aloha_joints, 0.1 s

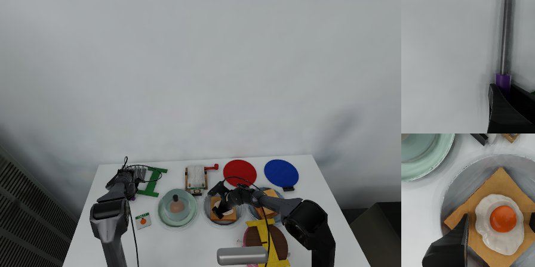R joints 35 113 -68 4 29 -10, 344 -40 36, 25 23 -94, 67 -74 0, 85. L joints 9 122 -82 12 45 -57, 428 397 16, 12 18 -98, 83 -55 0, 17. Camera -101 59 959, 70 -2 -71, -5 -100 -2
[0.152, 2.134, -1.436, 0.210, 0.784, -0.989, 0.17, 0.613, 1.975, -1.192, 0.066, 0.510, -0.171, 0.85]

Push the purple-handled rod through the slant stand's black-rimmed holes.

[0.152, 2.110, -1.447, 0.203, 0.815, -0.979, 0.00, 0.613, 1.975, -1.192, 0.066, 0.510, -0.171, 0.86]
